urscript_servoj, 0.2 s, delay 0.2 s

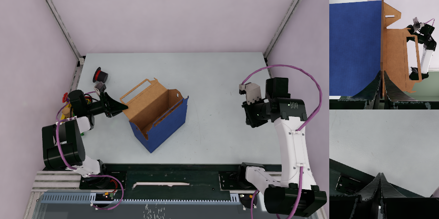R joints -6 60 67 -73 -15 -28, 197 -300 203, 43 20 -88, 42 -91 0, 0. L joints 15 87 31 37 83 -65, 284 207 178, 37 -93 -4, -8 -8 99, 2. Camera -163 11 941, 49 3 -87, 0 -100 -3
servoj([-0.1037, 1.0447, 1.1773, -1.2714, -0.2543, -0.4800]) # right
rq_move(255) # right
servoj([0.2662, 1.5108, 0.5373, 0.6443, 1.4507, -1.1363]) # left
rq_move(247) # left

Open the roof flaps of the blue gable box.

servoj([0.2771, 1.5335, 0.5027, 0.7589, 1.4750, -1.2378]) # left
rq_move(162) # left
